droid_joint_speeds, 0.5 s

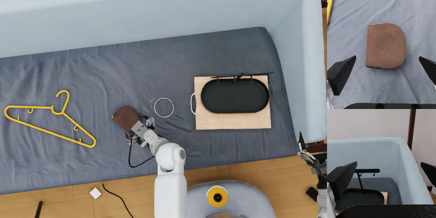R joints -111 80 39 123 17 17 -3, 373 -271 361, 100 3 -1, 3 -100 -6, 97. L joints 59 -82 -19 -79 -42 18 -50, 509 343 65, 53 45 -71, 65 -76 0, 97. Camera 325 245 1459, 17 -3 -99, -13 -99 0

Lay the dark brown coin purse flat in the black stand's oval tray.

[0.00, 0.00, 0.00, 0.00, 0.00, 0.00, 0.00, 0.00, -0.08, 0.00, 0.02, 0.16, 0.01, -0.08, 0.04, 0.00]
